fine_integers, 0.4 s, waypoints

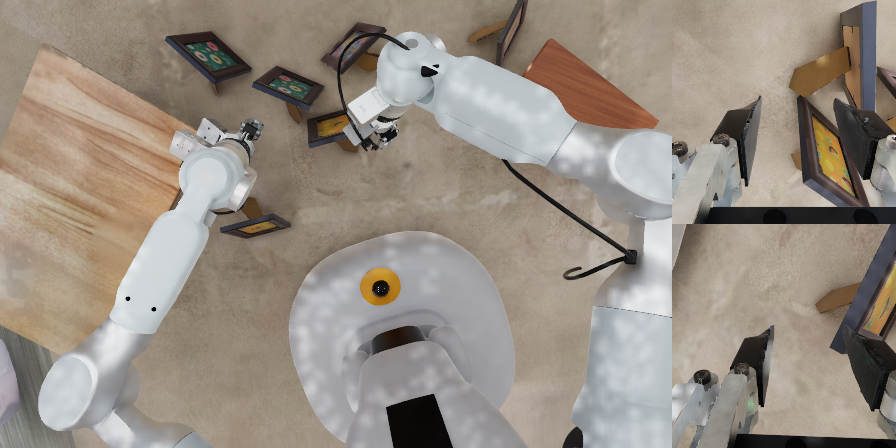R 441 -73 232, -31 26 -91, 92 34 -22, 45. L 533 159 253, 21 -12 -97, 63 -74 23, 46. Camera 467 -19 1162, -20 8 -98, -31 -95 -1
44146,-7273,23182,-16049,-22032,-363,4458,53308,15928,25306,27606,10349,2339,4627

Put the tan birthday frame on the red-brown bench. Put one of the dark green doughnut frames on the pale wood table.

50442,-23069,23258,-14131,-26507,3225,4564,56451,14322,24022,26527,10650,1744,4566
